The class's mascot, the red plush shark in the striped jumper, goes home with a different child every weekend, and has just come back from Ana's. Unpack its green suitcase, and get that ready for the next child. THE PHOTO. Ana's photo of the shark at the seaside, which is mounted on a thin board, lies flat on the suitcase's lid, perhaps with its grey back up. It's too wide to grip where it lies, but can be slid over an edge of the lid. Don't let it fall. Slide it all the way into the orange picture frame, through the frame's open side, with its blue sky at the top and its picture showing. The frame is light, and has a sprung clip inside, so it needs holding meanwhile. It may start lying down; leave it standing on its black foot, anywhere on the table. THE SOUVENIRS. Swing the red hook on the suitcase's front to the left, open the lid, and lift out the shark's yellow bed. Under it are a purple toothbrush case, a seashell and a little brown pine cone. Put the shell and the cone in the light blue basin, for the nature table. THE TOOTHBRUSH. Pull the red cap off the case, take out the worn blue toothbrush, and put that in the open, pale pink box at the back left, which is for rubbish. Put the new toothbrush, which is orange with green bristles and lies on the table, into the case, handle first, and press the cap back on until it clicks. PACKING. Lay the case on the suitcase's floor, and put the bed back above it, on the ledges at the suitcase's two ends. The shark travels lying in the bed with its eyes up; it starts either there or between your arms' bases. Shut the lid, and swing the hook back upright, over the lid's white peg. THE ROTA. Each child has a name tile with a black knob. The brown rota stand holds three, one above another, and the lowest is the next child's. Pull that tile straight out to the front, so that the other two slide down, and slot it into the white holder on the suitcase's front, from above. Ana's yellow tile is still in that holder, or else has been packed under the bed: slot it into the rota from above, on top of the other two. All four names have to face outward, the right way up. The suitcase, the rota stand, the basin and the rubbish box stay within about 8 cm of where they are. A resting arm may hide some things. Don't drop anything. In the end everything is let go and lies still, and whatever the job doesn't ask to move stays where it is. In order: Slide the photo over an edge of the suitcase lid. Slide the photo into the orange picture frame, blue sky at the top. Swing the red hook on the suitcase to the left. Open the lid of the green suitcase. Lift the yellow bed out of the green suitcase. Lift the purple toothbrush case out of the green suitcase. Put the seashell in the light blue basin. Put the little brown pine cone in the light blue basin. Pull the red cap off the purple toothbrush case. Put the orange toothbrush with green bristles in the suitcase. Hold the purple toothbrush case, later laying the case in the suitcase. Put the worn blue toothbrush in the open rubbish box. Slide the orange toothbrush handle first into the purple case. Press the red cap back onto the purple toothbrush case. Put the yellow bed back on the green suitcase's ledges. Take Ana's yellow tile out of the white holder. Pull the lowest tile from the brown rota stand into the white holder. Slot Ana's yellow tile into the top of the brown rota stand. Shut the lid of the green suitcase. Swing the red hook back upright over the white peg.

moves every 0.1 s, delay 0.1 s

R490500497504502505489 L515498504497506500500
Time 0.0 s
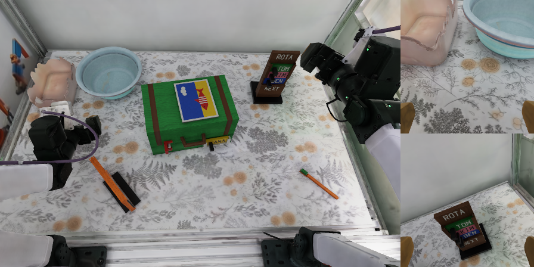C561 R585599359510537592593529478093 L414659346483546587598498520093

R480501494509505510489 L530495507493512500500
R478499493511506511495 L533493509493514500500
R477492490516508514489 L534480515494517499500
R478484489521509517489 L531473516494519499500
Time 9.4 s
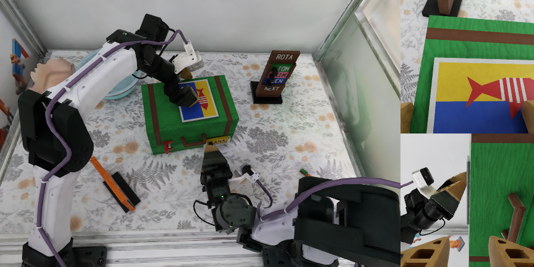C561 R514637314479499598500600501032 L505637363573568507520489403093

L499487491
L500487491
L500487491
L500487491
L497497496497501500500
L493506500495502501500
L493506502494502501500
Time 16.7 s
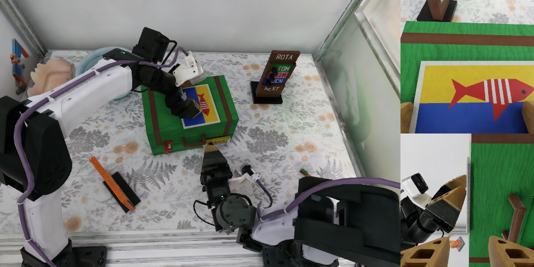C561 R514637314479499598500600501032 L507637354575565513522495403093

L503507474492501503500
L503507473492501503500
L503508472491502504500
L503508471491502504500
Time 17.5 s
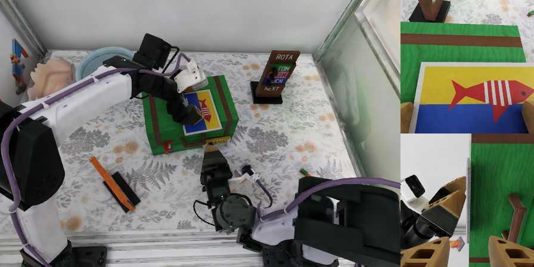C561 R514637314479499598500600501032 L508637349575564513521494402093

L501508479491502504500
L501508479492502504500
L501508479492502504500
L500508480492502504500
L499508483492501503500
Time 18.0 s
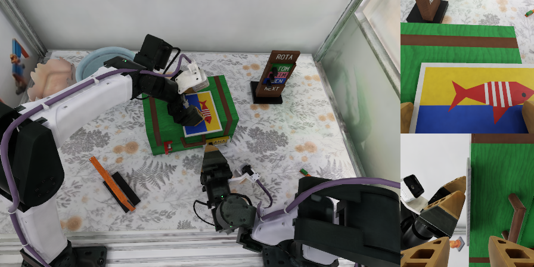C561 R514637314479499598500600501032 L509637348575565512521493402093

L497508487493501503500
L496508490494500503500
L496508490494500503500
R493501513499498499500 L492499493491503503500
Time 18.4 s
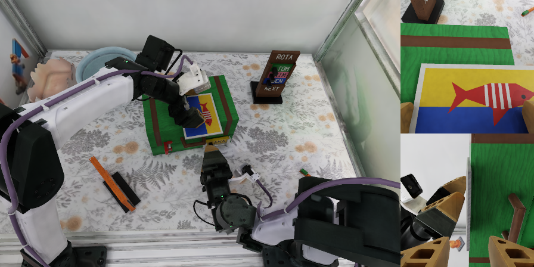C561 R514637314479499598500600501032 L510636347575565510520493402093

R486503526498496497500 L487489496489506504500
R485503529498496497500 L478479496490506503500
R485506524498495497500 L472472500496505499500
R487510518498495496500 L466464503502503496500
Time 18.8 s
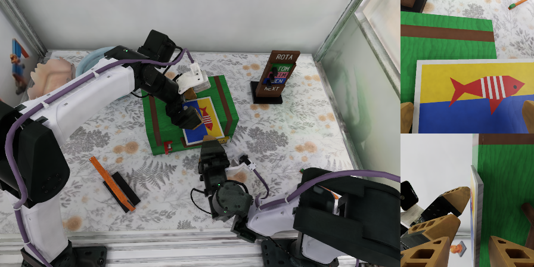C561 R512636321480499598500600501032 L507635342571570499517481403093

R490509513498496497500 L473462507506502495500
R492506514499497499500 L470456510508498496500
R494504515 L467451514510494496500
R495504517499499500500 L463446518512492496500
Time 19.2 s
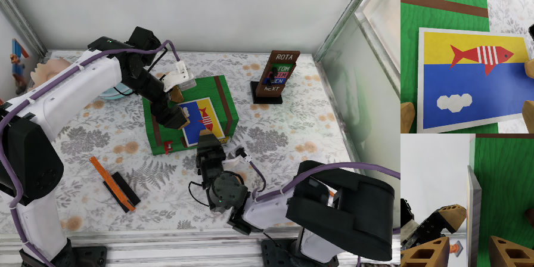C561 R511637326479500598502600500032 L497634340569572493519472406093

R498501510500500501500 L466452514510487499493
R499499503501500502500 L471463507506484503493
L477472500502480506490
L479481497498477508493
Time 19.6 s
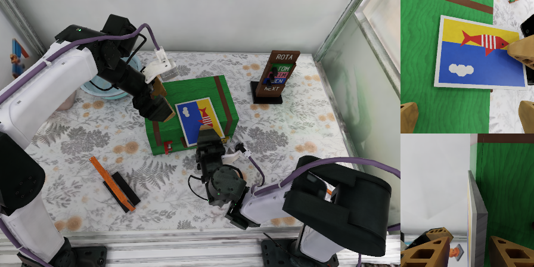C561 R511637329480500598501600500032 L487626339568574500532471410085

L480485497497475508490
L481486498497475508493
L480485498498474508490
L479485499499473508493
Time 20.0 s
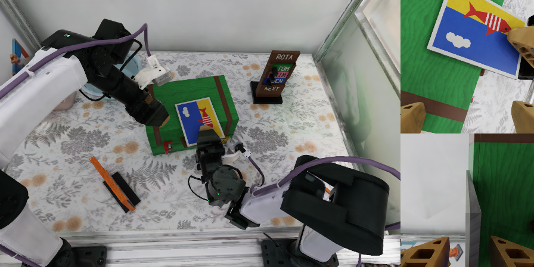C561 R511637329480500598501600500032 L482626332558581503553464423073

L479485498500473508490
L479486498500473507494
L479487499500473507491
L479489499500472507493
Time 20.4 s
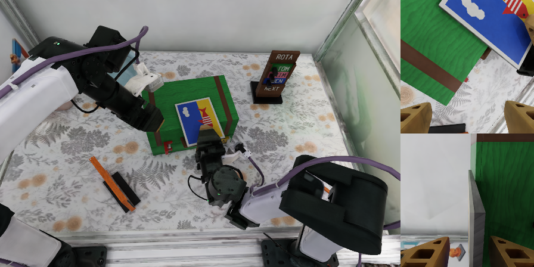C561 R511637329480499598499600501032 L477627326548588506573463443061

L480490499501472507490
L480491498501472507493
L480490497501472507493
L479491498501472507500
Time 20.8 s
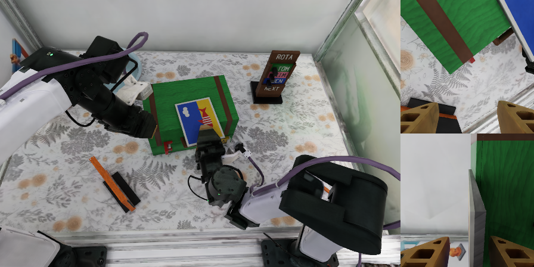C561 R511637329480499598499600501032 L472629319537593507588467467049

L479492497502472507500
L479494496502472507500
L480494495502472507500
L481494496502472507500
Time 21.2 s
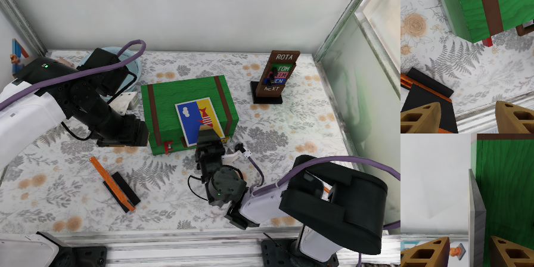C561 R511637329480499598499600501032 L467631312527596505596474493046

L480495496502471507500
L480496495502471507500
L480496493502471507500
L480496493502472507500
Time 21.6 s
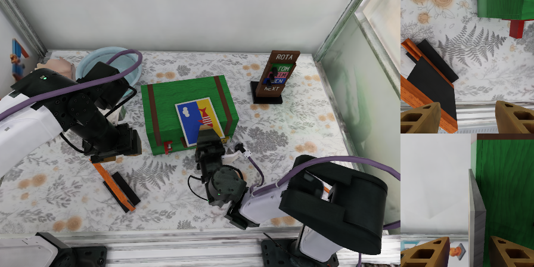C561 R511637329480499598499600501032 L462633305517599502597483519046

L480497492502472507500
L481498493502473507500
L485496499504479505500
L487495502505482504500
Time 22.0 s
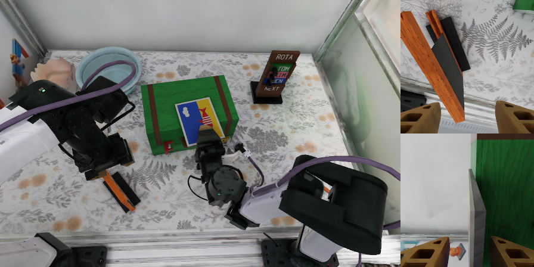C561 R511637329480499598499600501032 L458636298508600497590494543046

L489495503506484504500
L489495503506485504500
L490494504506487504500
L491493506506490503500
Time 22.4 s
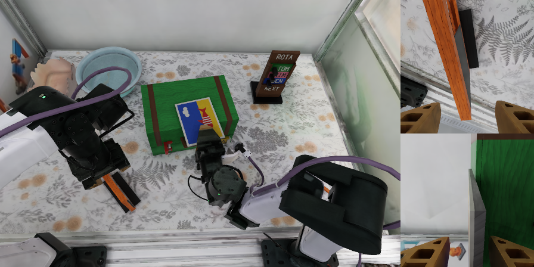C561 R511637329480499598499600501032 L455637294504600495583500556046

L492495507507491502500
L493496506507492502500
L493497506507492502500
L494495508508493502500
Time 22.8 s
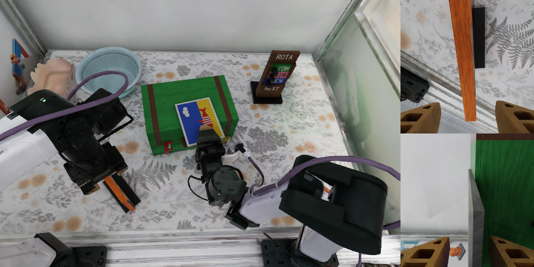C561 R511637329480499598499600501032 L454638292502600492577504563046

L495494510508495501500
L496493512509497500500
L496493512509498500500
L497492513509499500500
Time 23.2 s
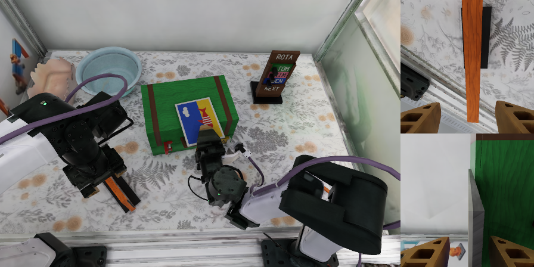C561 R511637329480499598499600501032 L453639290501600492574505567046

L497492514509499500500
L498493513508499500500
L500494512507499499500
L503495511505500498500
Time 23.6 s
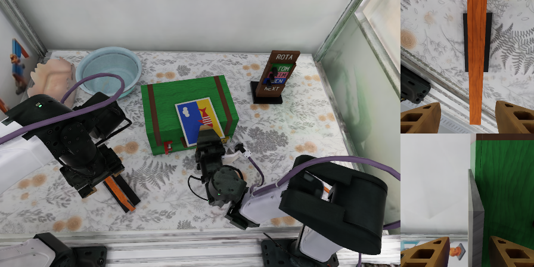C561 R511637329480499598499600501032 L452638291499600495574504567046

L504496509504500498500
L504496507503500498500
L502498505
L501499503
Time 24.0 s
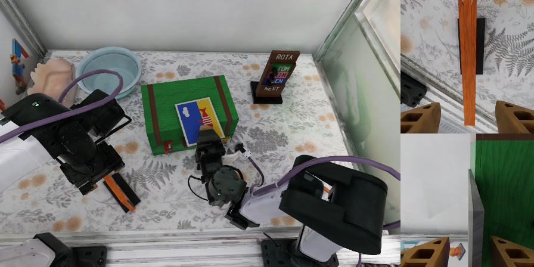C561 R511637329480499598499600501032 L452637293500600499574501567046

hold
hold
hold
hold
R500500500500500500468
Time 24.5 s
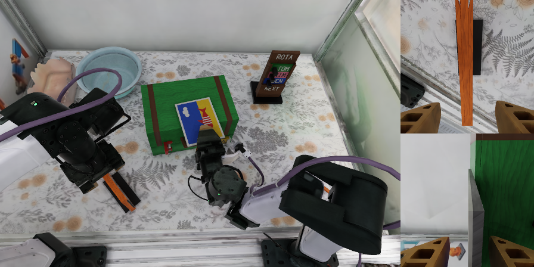C561 R511637329480499598499600501032 L452637294500600500574500567046

R500500500500500500468
R500500500500500500489
hold
hold
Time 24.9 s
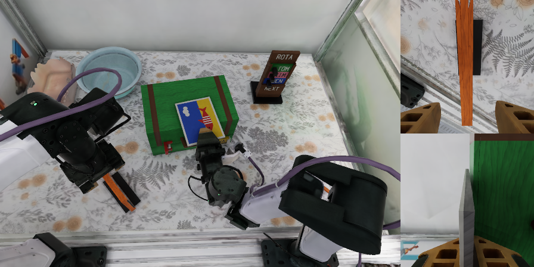C561 R511637329480499598500600501005 L452636294500600500574500567046

hold
R501492496499501498496
R503485492497502495496
R503471489499501499496
R502461487501500503496
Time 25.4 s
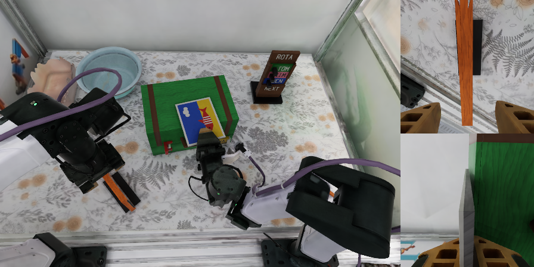C561 R511636328479502598503600499005 L452636294500600500574500567046

R502470491502501504496
R502482495501502502496
R503490498
R502489498501502502496
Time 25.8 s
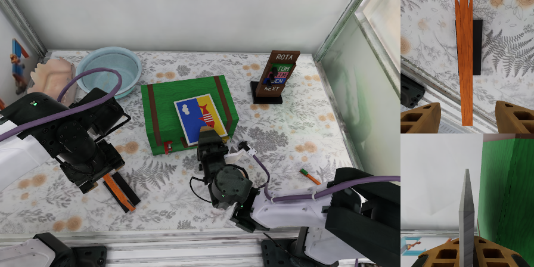C561 R511630326478501597502600499005 L452636294500600500574500567046

R502486498502502504496
R502485498502502504496
R502486499502502504496
R502488500502502504496
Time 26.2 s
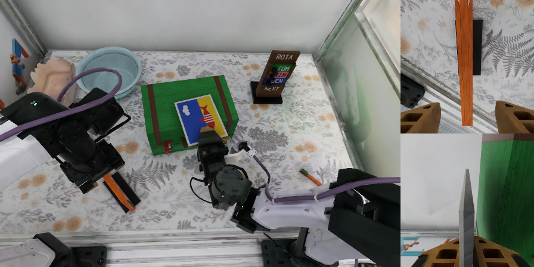C561 R511630325478501598502600499005 L452637294500600500574500567046

R500493500501501503496
R499495500
R498495501
R498496501
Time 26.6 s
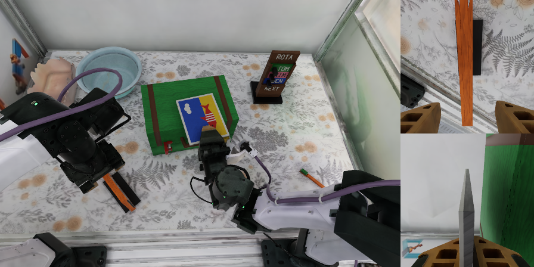C561 R512628325480500598500600500005 L452637294500600500574500567046

R499497501
hold
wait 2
L501510504502501499500
L502518508503501498500
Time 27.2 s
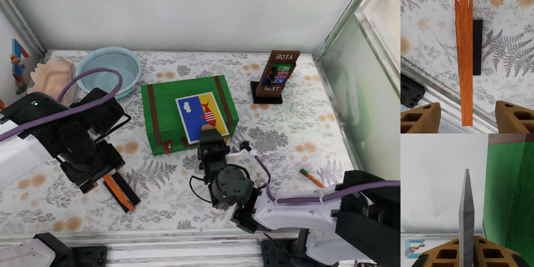C561 R512627325480500598499600500005 L452637294500600500574500567046

L502524510504501498500
L502525508504502498500
L501521504502501499500
L500517500
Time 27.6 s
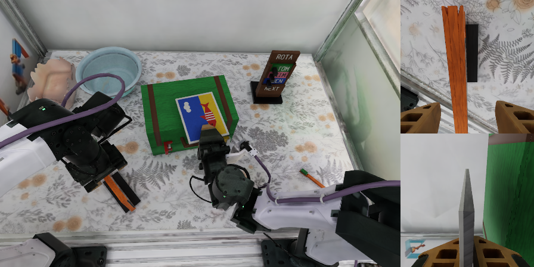C561 R512627325480500598499600500005 L453642296502600502575497567046

L499515496500500500500
L498514494499500501500
L497513493498500501500
L497512492498499501500
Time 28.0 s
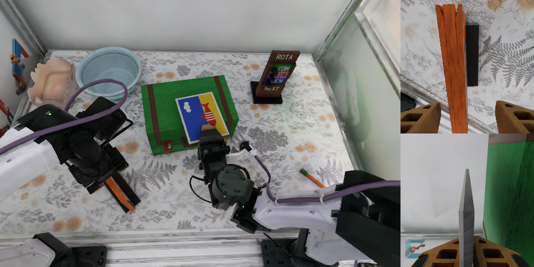C561 R512627325480500598499600500005 L453645296501600502575498567046

L497513491
L498511493498499501500
L499509494
L499506496
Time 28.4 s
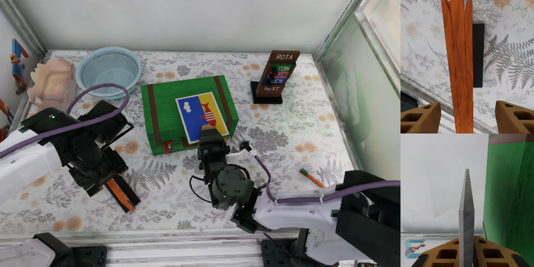C561 R512627325480500598499600500005 L452647295500600500575500567046

L499506496
L499506495
L499506495
L499505496
L500502498
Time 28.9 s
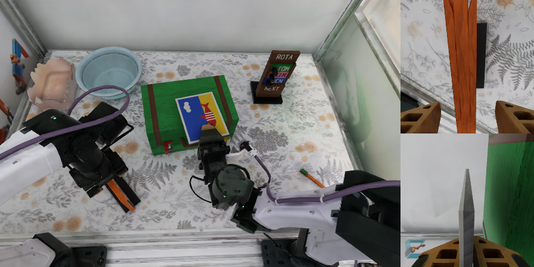C561 R512627325480500598499600500005 L452648294500600499575501567046

hold
hold
hold
hold
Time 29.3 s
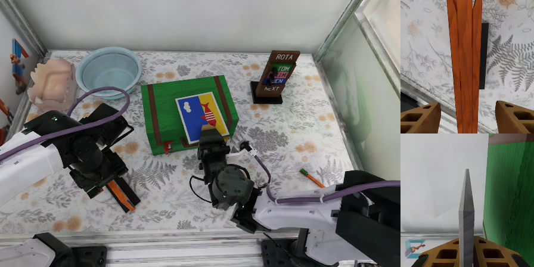C561 R512627325480500598499600500005 L452649294500600499574501568046

R485498504499492500496 L500499499501500500460
R470496508499483500496 L500499500500500500460
R462493511498477501496 L500500500500501500475
R462494511497475502496 L500500500500501500486
